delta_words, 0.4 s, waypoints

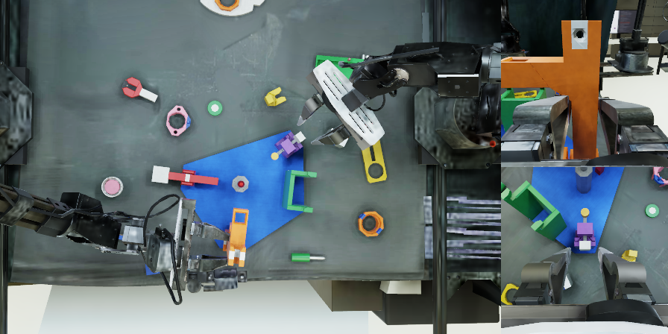R 146 748 87, -40 87 -31, -61 0 79, 36. L 9 732 -117, 99 3 -13, -13 1 -99, 24. Camera 852, 6 100 3, 100 -6 0

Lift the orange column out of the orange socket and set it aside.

R right 0 tipaway 0 open 1 L left 2 up 22 tipnear 1 tipright 1 close 24
